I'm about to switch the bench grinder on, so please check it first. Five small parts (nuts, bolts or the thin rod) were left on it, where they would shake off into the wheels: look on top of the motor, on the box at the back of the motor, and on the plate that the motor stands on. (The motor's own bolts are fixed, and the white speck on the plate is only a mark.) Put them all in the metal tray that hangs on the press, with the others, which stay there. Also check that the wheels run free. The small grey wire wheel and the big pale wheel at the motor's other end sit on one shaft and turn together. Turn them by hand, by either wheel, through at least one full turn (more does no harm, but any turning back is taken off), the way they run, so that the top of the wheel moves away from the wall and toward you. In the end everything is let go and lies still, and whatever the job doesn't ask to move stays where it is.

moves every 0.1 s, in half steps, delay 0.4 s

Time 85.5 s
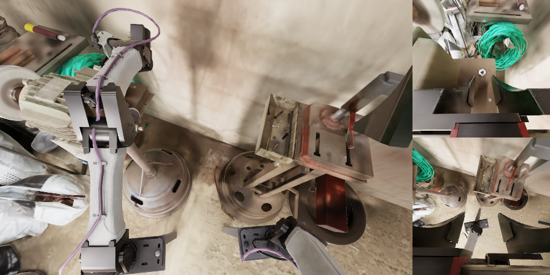C562 R576547284511566574599497488087 L413612377409537520521500598041

L479550506493500498500
L471564507492502497500
L467566509494502497500
L466558513
L472542517
L481534521
L489526518
L492520515
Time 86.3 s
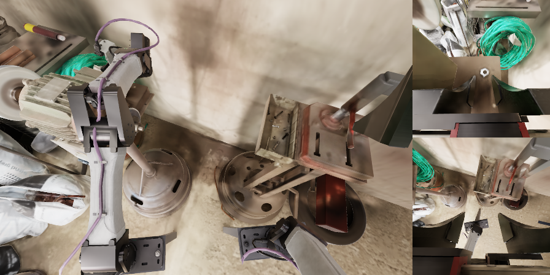C562 R576547284511566574599497488087 L410620376409538517520505598041

L494520511
L493520510
L494520508497504497460
L494520508497504497460
